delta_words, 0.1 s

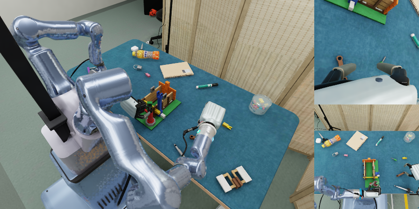R 201 616 505, -16 82 54, 47 -42 77, 38, tips -6 67 134, -4 127 142, -12 86 85, -30 85 81, -49 91 78. L -47 658 574, 83 47 30, 33 1 -94, 34, tips -8 67 135, -6 124 142, 5 86 86, 23 87 81, 41 93 79. Camera 780, 0 73 68, 100 0 0

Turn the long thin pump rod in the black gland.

R right 0 open 1t500500500i500500500m500500500 L left 7 up 3 near 1 tipaway 0 open 5t500501500i500499500r500500500
